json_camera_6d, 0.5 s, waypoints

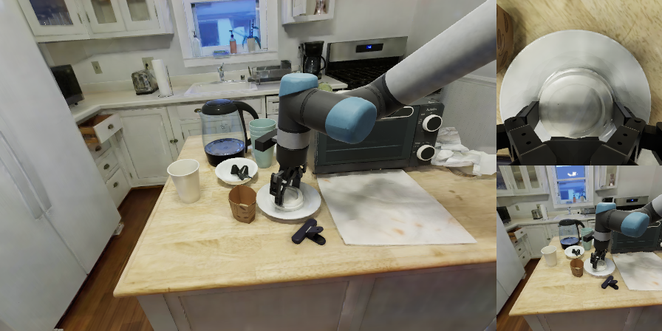R 107 77 613, 2 85 53, 64 -42 65, 80. Camera 405, -7 -87 -49
{"arm": {"position": [0.107, 0.077, 0.613], "rotation": [-0.772, -0.325, 0.546, 0.635, -0.418, 0.650], "gripper": 0.080}}

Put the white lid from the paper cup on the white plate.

{"arm": {"position": [0.107, 0.079, 0.614], "rotation": [-0.772, -0.319, 0.549, 0.635, -0.420, 0.648], "gripper": 0.085}}
